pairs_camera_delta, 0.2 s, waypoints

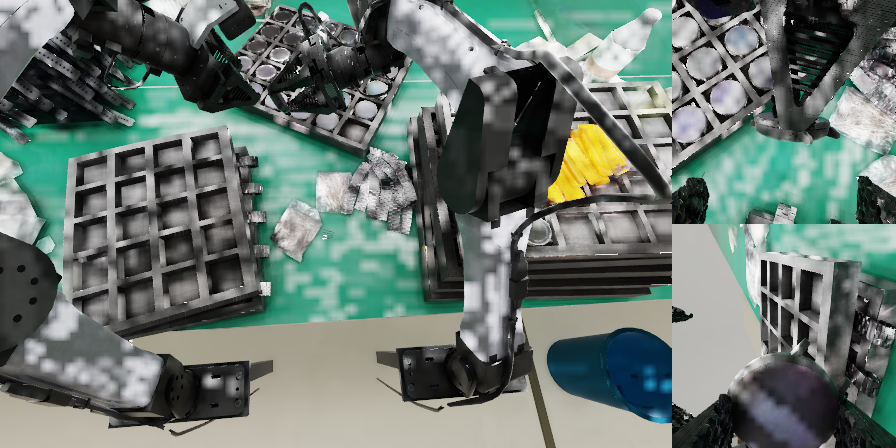R -85 -211 488, -92 32 24, 33 27 90, 48. L -139 -212 438, 56 -2 83, 47 83 -31, 69. Camera 547, 3 -39 -92

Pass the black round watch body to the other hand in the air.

R: position x=-2 y=+0 z=-7 rotation rx=+0.2 ry=-1.7 rz=-0.1 grip=-5 | L: position x=+3 y=+1 z=+1 rotation rx=-0.6 ry=+0.7 rz=+0.3 grip=-1
